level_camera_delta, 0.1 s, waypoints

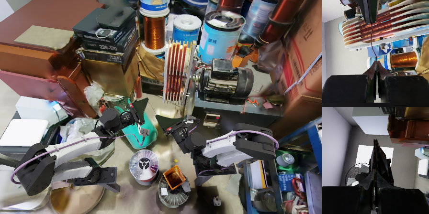R -9 646 376, -53 -24 81, -23 96 14, 1. L -69 623 448, 86 -4 52, -12 95 28, 1. Camera 1396, 0 83 55, 100 0 0

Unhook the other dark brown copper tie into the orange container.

R504524498500498491499 L478484516499490493499
